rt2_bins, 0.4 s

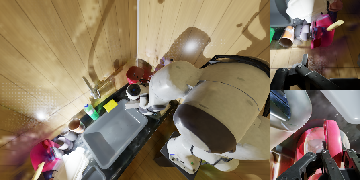R 495 -328 216, 36 -32 -88, 66 75 -1, 22. L 353 336 502, 50 0 -87, 1 100 0, 88. Camera 150 0 921, 43 -43 -79, -71 -70 0

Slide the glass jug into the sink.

0 109 181 134 127 128 133 255 128 128 128 128 128 128 0
